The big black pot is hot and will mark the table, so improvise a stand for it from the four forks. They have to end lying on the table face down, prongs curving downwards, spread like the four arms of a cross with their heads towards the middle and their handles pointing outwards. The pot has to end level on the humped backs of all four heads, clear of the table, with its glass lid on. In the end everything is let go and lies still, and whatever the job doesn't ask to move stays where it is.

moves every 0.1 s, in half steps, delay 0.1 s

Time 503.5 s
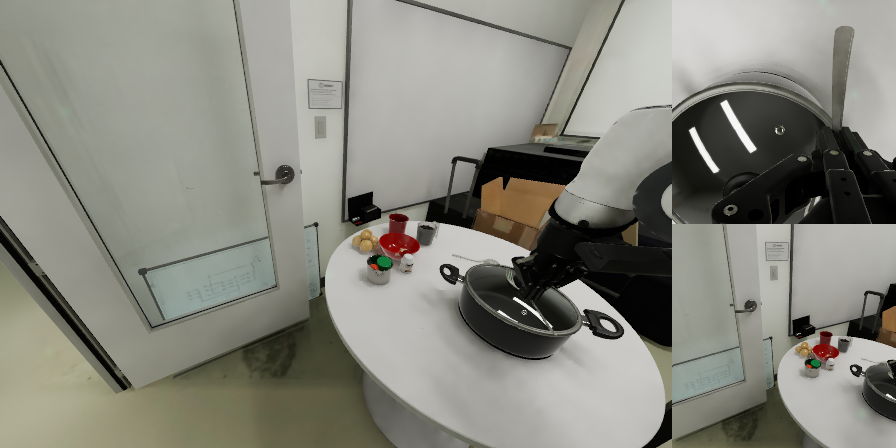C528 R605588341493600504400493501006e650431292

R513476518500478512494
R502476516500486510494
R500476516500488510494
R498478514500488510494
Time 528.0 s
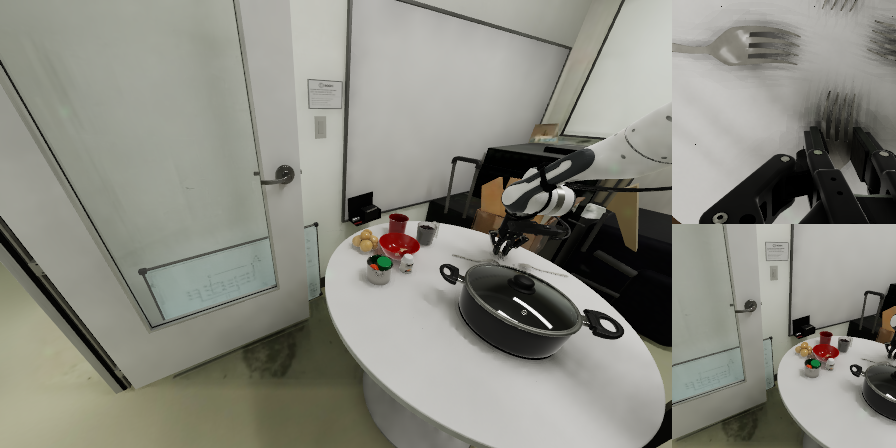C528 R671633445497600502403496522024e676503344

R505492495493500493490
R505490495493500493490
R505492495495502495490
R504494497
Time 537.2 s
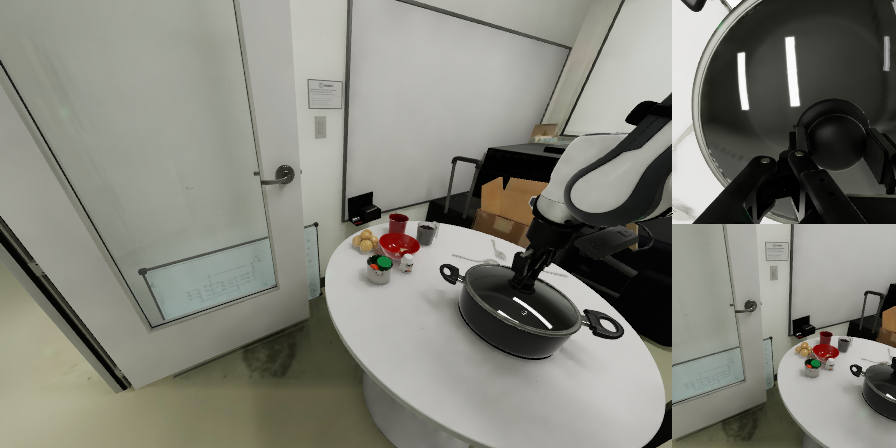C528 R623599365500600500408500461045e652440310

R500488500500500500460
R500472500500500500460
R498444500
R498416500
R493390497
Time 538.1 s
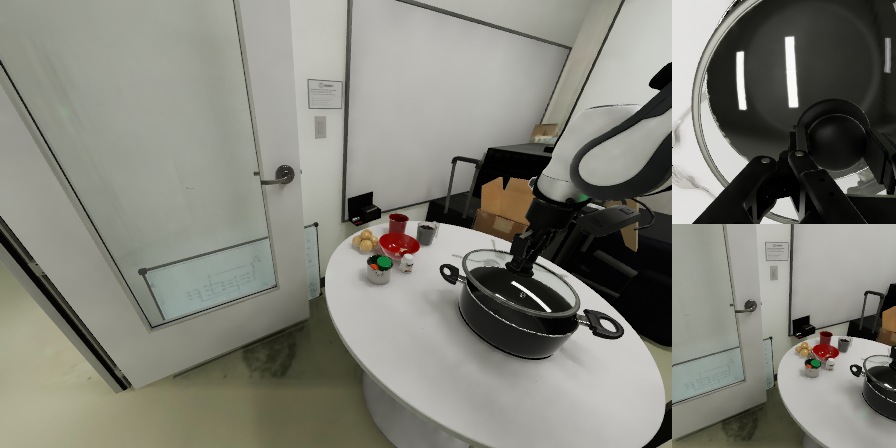C528 R618585367499600502409500460045e655433303

R442414454495504497490
R434432453495504497490
R429444460495504497490
R424454467497506496490
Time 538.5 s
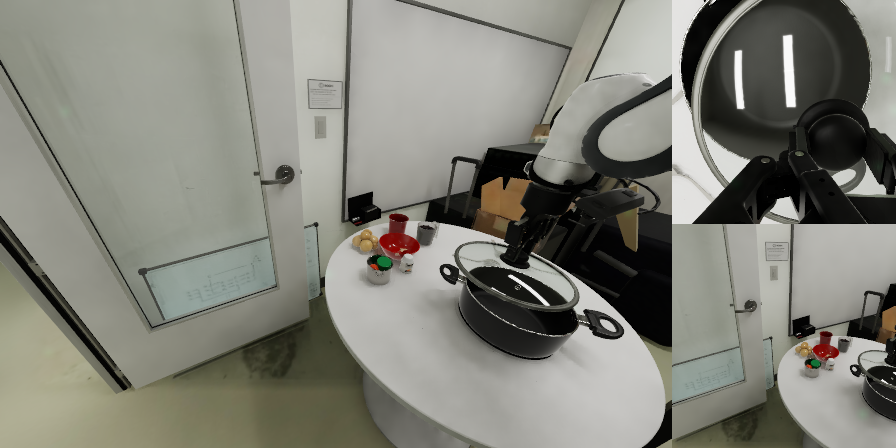C528 R606577362498600501409499459045e655429297

R423458471497506496490
R421468474497506494490
R419476476499506494490
R418484478499504494490
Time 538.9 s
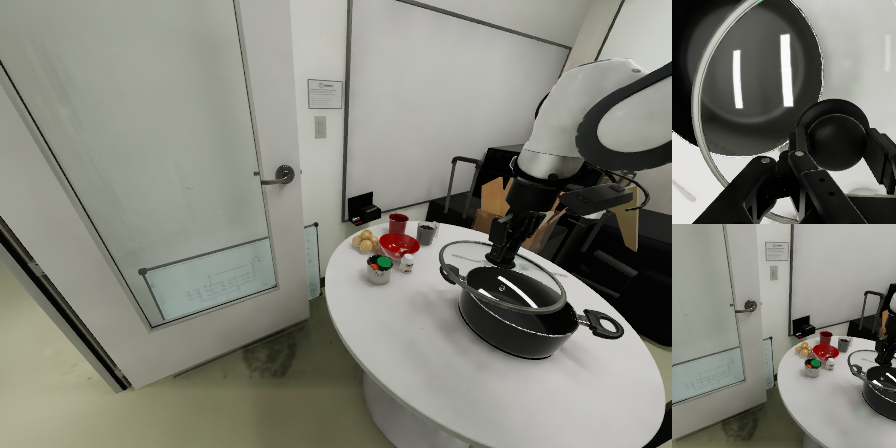C528 R595575358497600500409498459045e652430294

R416490479499504494490
R416496479499504494490e457528482
R414498481499506494490e455532483
R414504481499506494490
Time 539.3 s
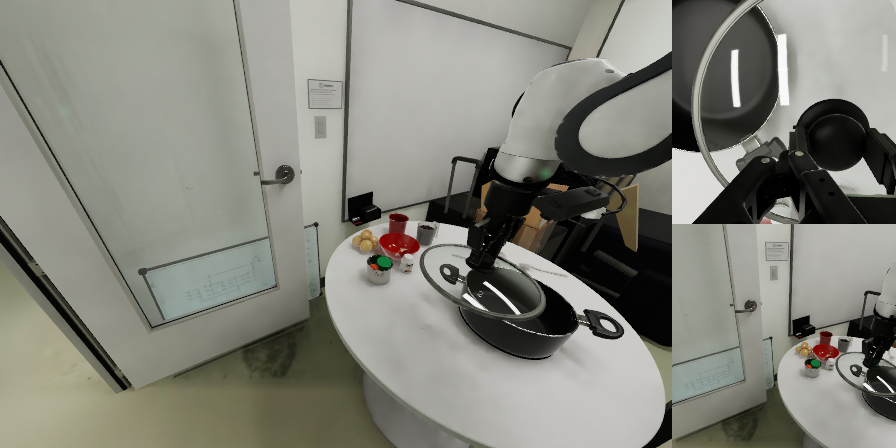C528 R580576353498600500409498459045e646435292

R414510483499506494490
R419518484499506494490
R421526486497508496490
R429538487497508496490
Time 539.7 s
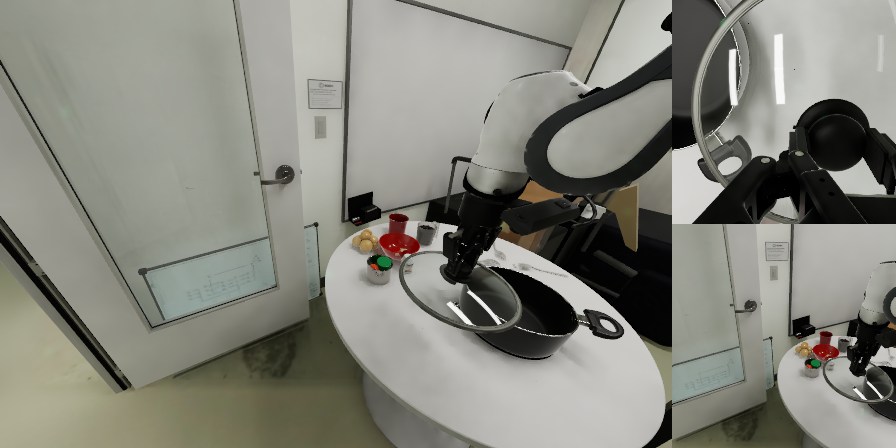C528 R568581350498600501409499458045e638442292

R433546488497508496490
R446556490497506496490
R452562491499506496490
R461566494499506496490
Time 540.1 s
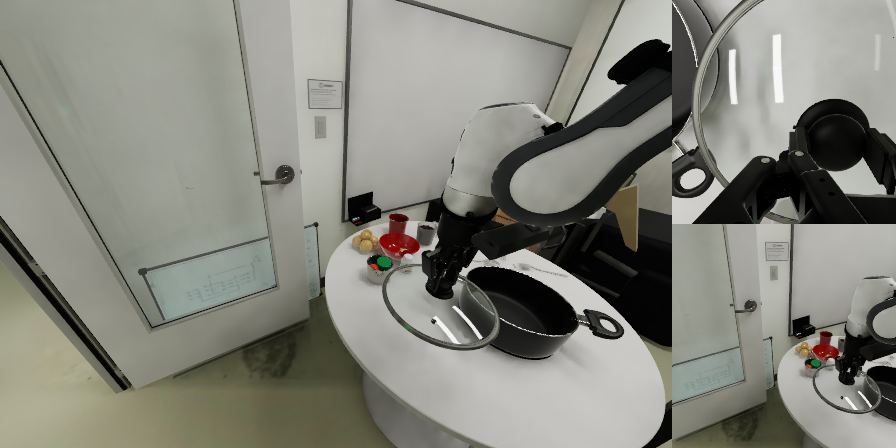C528 R560592348499600499409499459045e632451293

R465570499500506498490
R470570503502506500490
R473572506502506502490
R477570508502508502490
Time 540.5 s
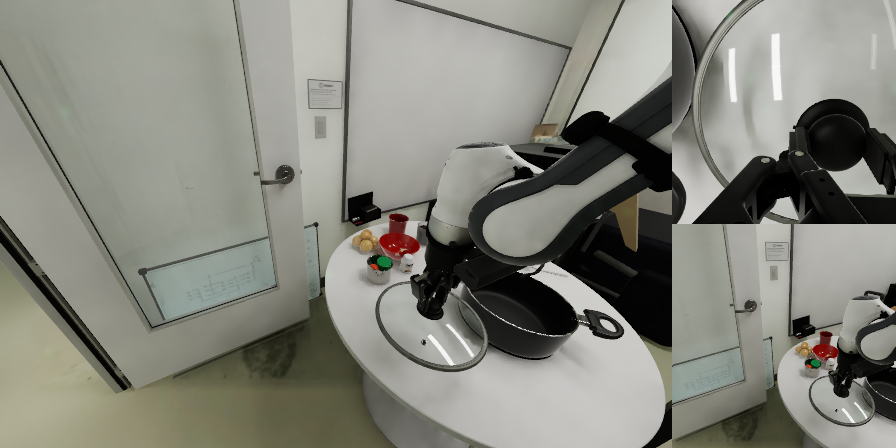C528 R558606346501600499409500458045e627462294

R479564509502508502490
R479542511502506502490
R479530511502506502490
R479520509502506502490
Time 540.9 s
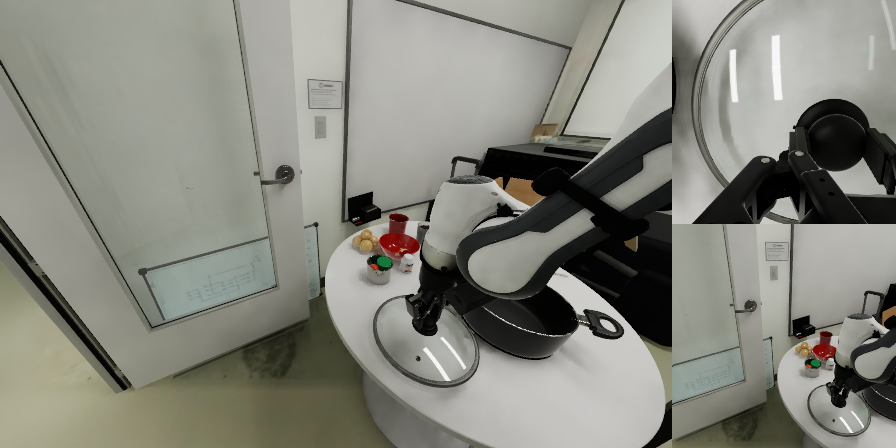C528 R558617346501600499409501459045e624471296

R479514509500506502490
R481508507500506502490
R483502507502506502490
R485498506502506502490
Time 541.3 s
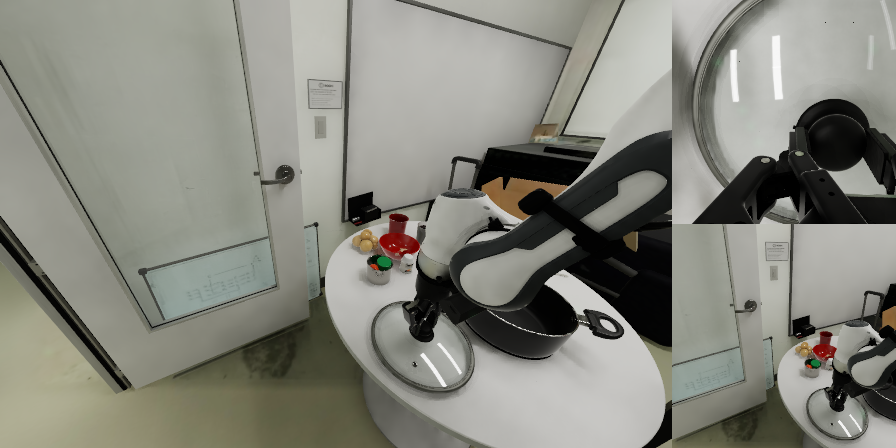C528 R557624347501600499409500459045e623476297

R485496506502506502490
R484496504502506502490
R488500504
R490502503
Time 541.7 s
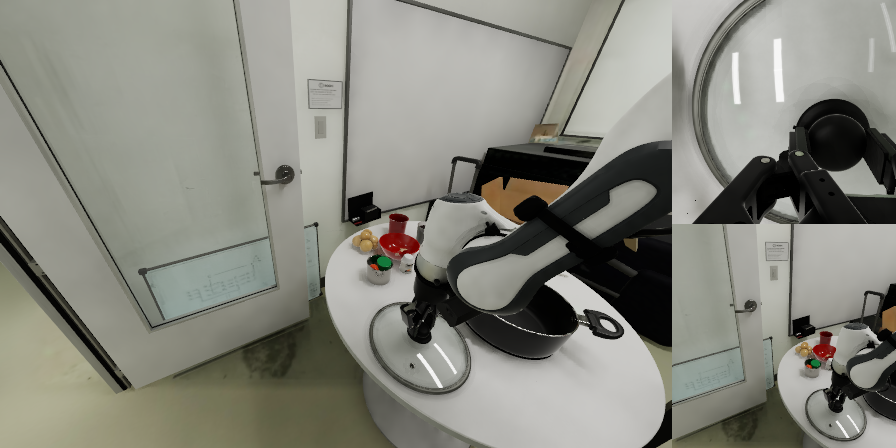C528 R556625347500600499409500459045e623478297

R492502503
R492502503
R494502503
R494502503
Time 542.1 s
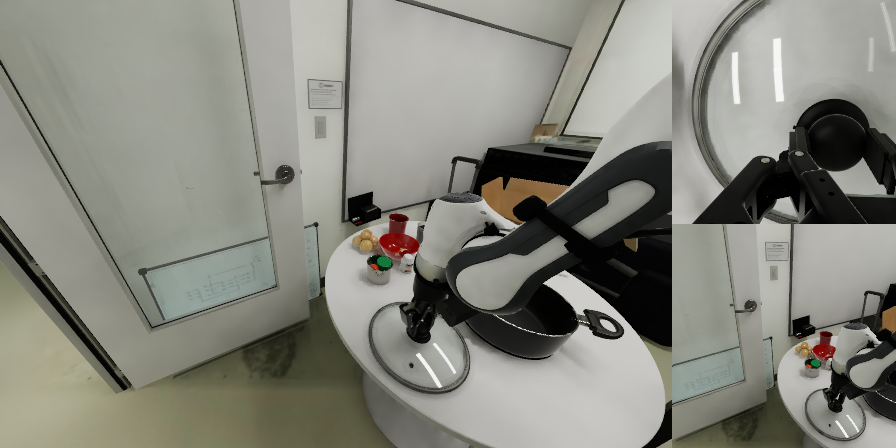C528 R556625347500600499408500460045e623478297

R496502501
hold
hold
hold
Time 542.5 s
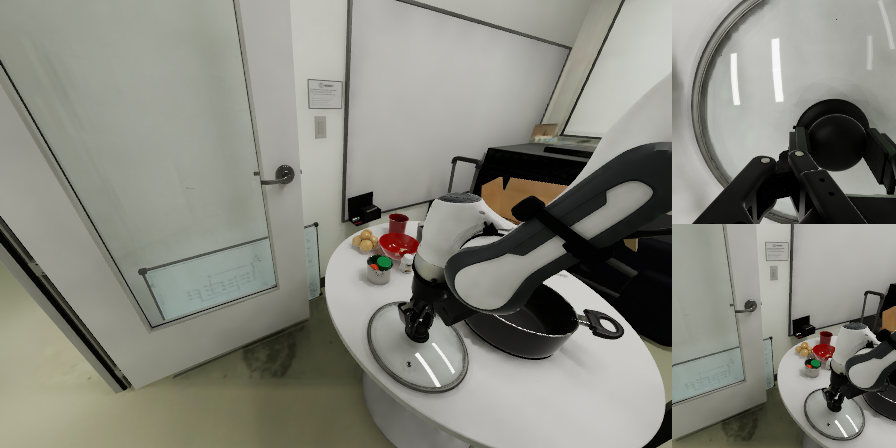C528 R555625348500600499408499461045e623479297

R502502500500500500525
R502502500500500500525
R502498500500500500525
R502494502500498500519
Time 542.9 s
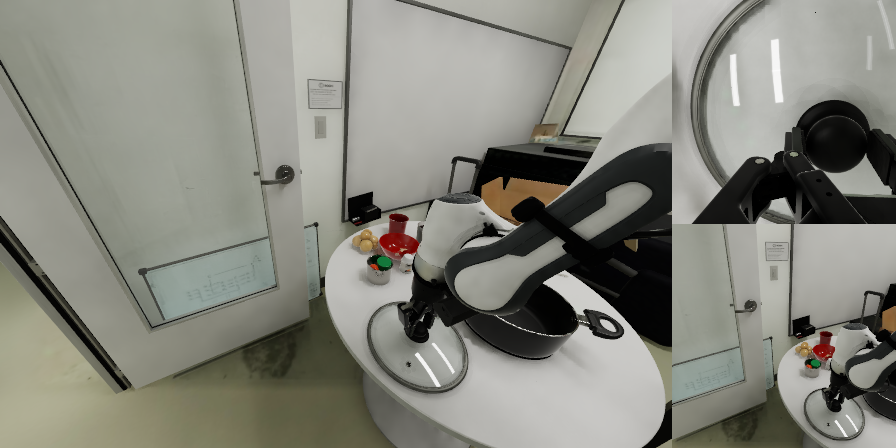C528 R555626347500600499408499462060e623479297

R500472502500498500510
R499452504
R500426502
R504406501
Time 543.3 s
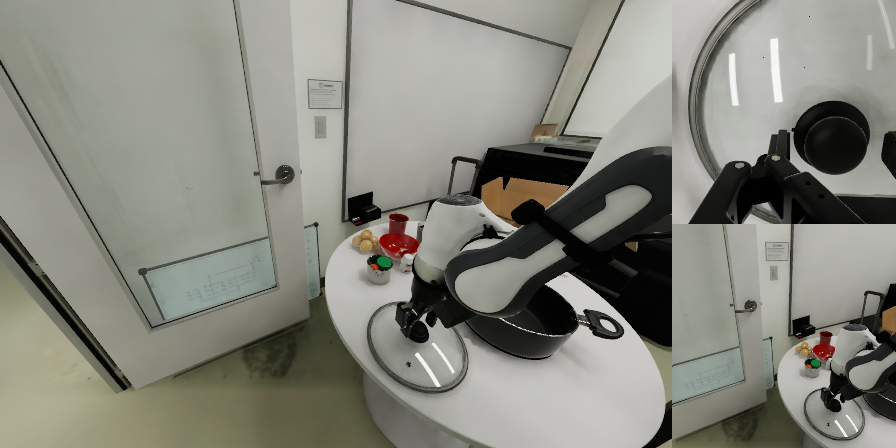C528 R554624348499600500408499462070e623478297

R536408495499498496500
R571420487499496494500
R602432480497486492500
R616440480499474494500
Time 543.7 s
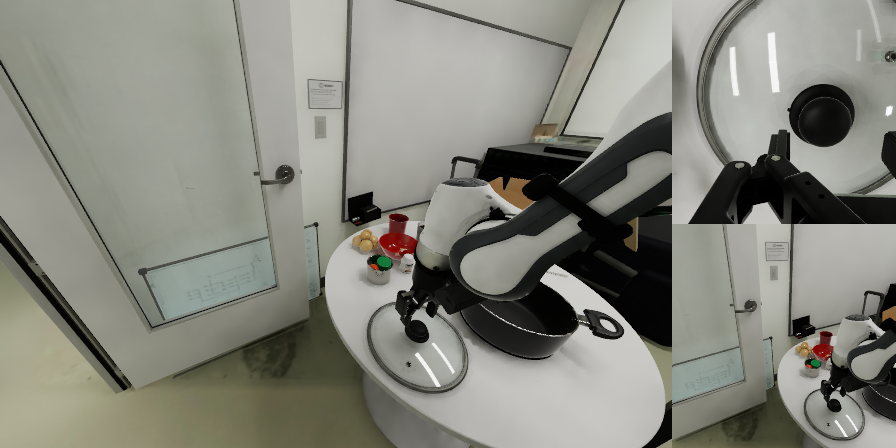C528 R555617348498600500408498461070e624472297

R620440479499466496500
R620438475498464498500
R619436470496462499500
R616434468496460499500
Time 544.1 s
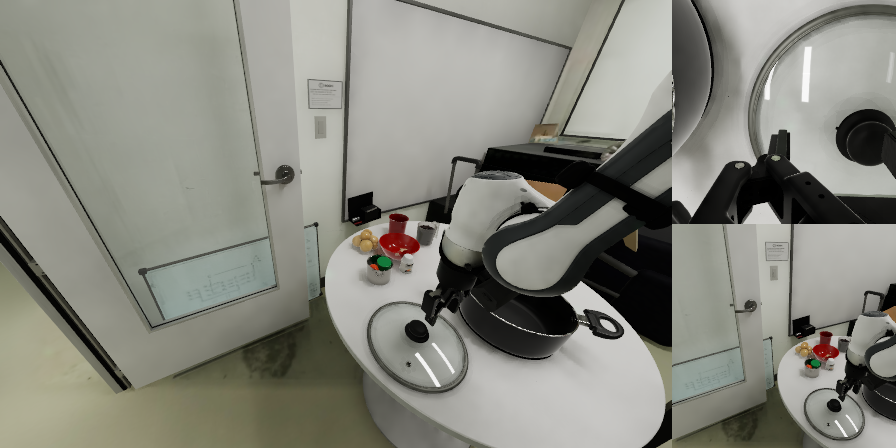C528 R570613347500600501414500448070e629461299

R616434468496460499500
R615434470498460498500
R615436470498460500470
R615436470498460500470
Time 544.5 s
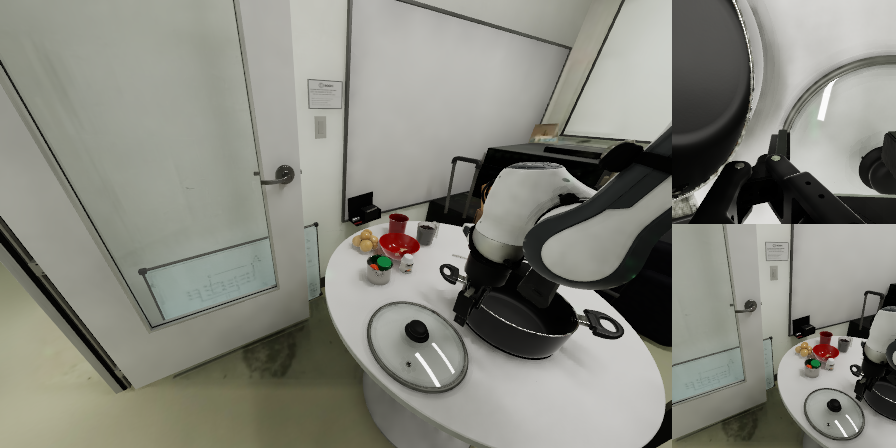C528 R584609345500600501425501434067e635452301

R611440471498462500472
R601442472498466500482
R589446474498470500492
R565454478498478500500
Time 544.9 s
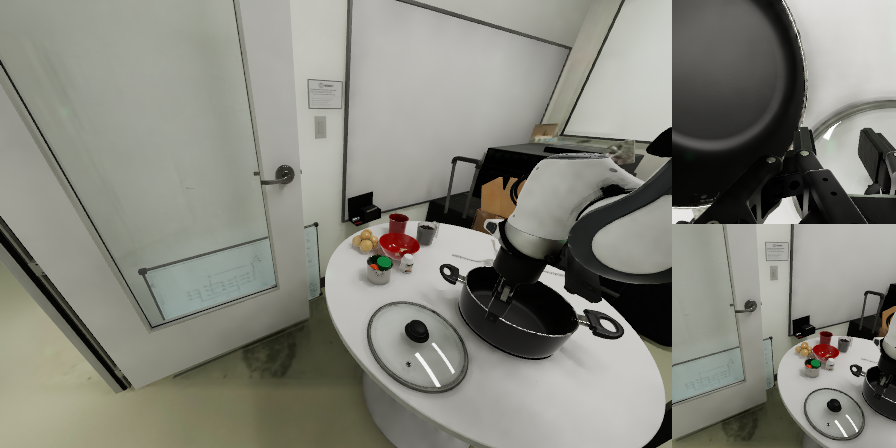C528 R596605343500600500435500424039e641445303

R557458479498482498500
R550462482500482500500
R548464483500484500500
R548466484500484500500
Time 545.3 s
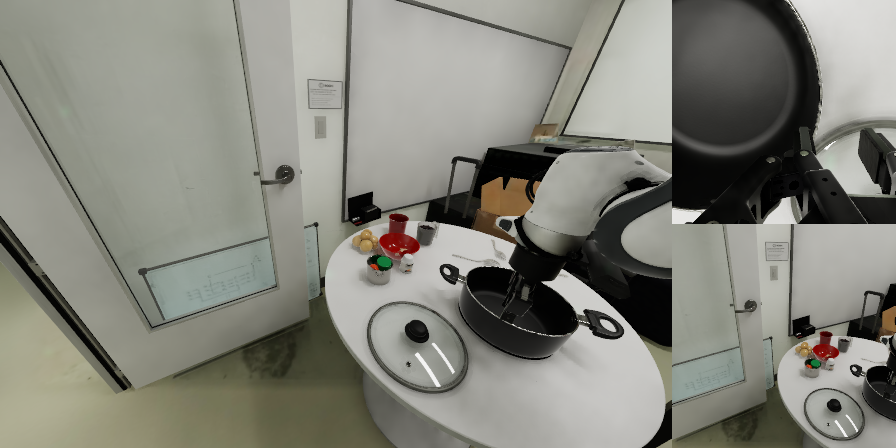C528 R600603342500600500440500420039e645442304

R547468487498486500500
R545468489498486500500
R543468489500486500500
R541468490500486500500
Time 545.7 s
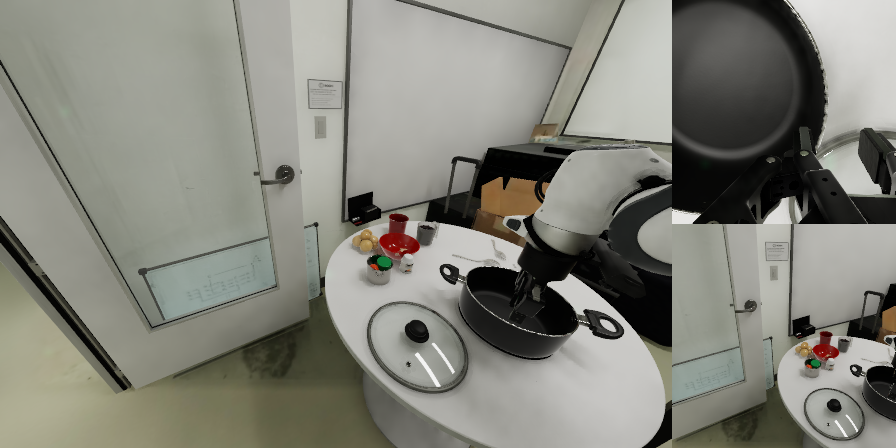C528 R604602342500600500444500417039e647440304

R535470489500490500500
R530472487500492500500
R527474490500492500500
R525474490500492500500
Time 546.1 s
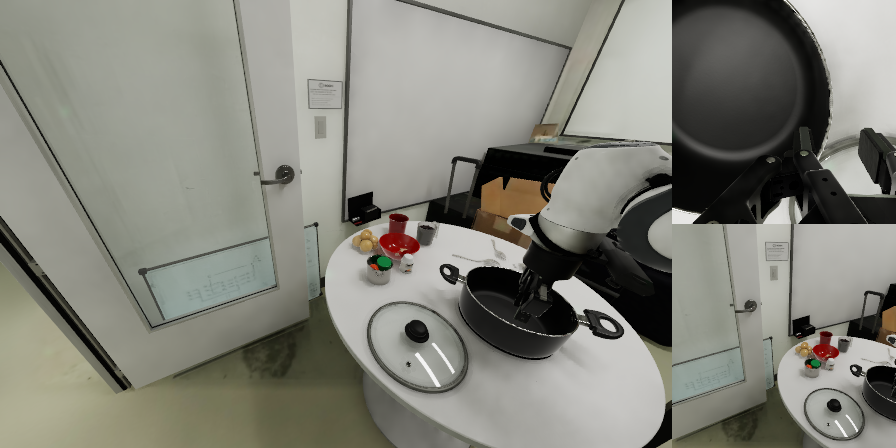C528 R605601341500600500445500416039e648439304

R523476490500494498500
R523476490500494498500
R521478493
R516482496
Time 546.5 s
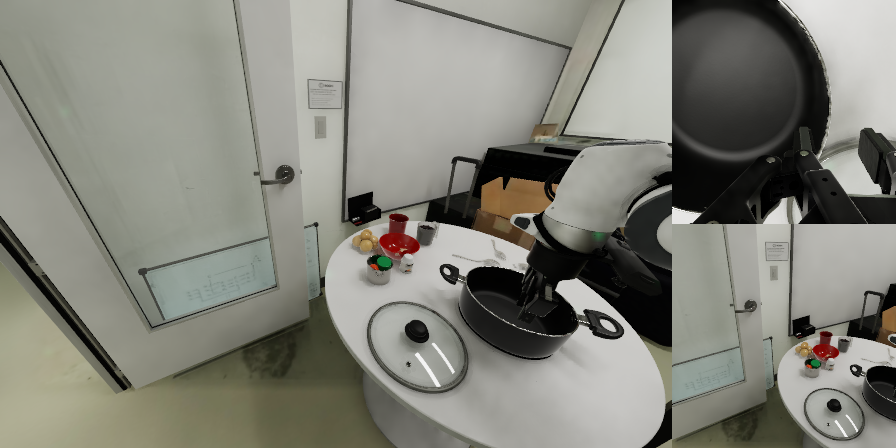C528 R607599340500600500447500415039e649438303

R512488500
R508496501
R504502501
R500506502
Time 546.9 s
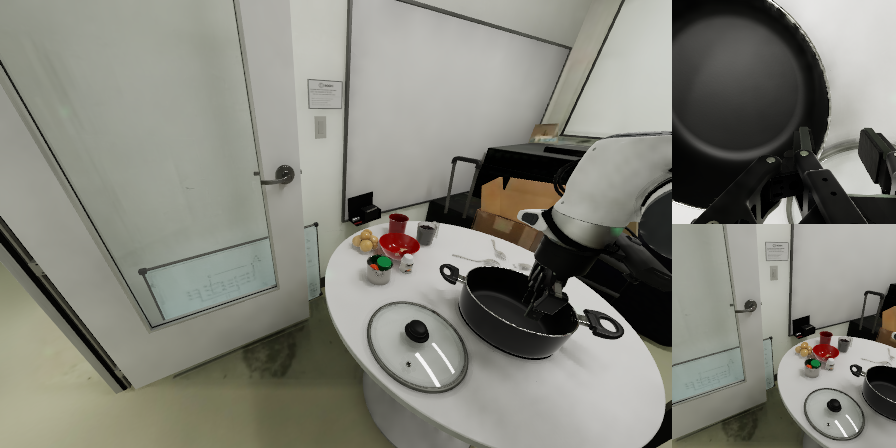C528 R609597340500600500448500415039e651436302

R498506500
R498506500
R496506501
R496504501
